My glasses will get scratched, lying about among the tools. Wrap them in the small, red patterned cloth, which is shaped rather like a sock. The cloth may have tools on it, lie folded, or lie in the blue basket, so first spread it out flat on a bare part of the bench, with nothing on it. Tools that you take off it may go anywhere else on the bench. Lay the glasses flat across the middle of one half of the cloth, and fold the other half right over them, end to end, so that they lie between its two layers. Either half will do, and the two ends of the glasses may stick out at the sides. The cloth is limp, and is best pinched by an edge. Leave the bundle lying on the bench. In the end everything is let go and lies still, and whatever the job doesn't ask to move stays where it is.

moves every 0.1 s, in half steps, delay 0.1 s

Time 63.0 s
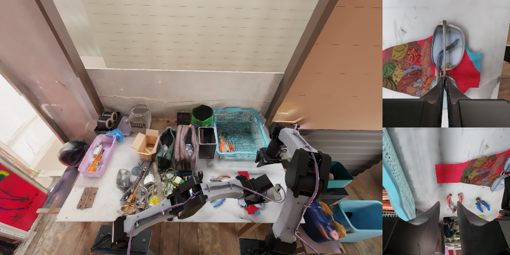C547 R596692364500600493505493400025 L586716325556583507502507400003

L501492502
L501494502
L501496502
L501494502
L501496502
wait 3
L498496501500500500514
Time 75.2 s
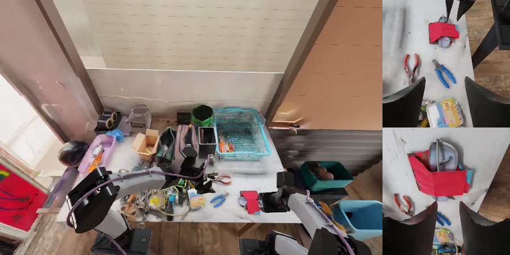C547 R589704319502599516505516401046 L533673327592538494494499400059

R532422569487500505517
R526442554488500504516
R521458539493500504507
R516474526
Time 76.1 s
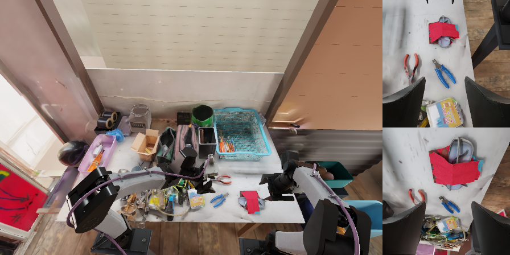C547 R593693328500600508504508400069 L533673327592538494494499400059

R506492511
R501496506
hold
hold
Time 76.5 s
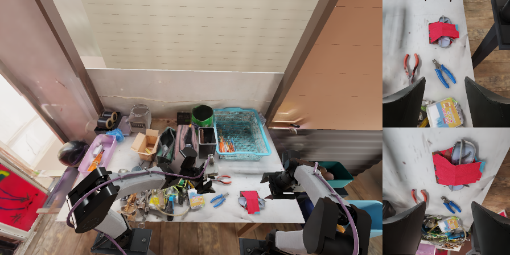C547 R594692330500600508504508400069 L533673327592538494494499400059

hold
hold
hold
hold
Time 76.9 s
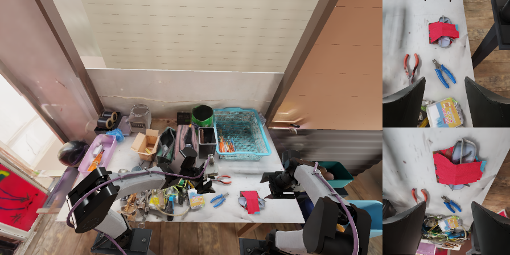C547 R594692330499600509504509400069 L533673327592538494494499400059

hold
hold
hold
hold
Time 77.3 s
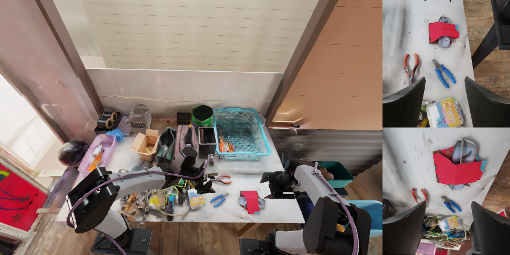C547 R594692330499600509504509400069 L533673327592538494494499400059

hold
hold
hold
hold
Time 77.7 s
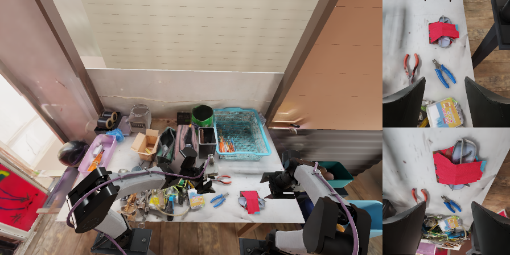C547 R594692330499600509504509400069 L533673327592538494494499400059

done
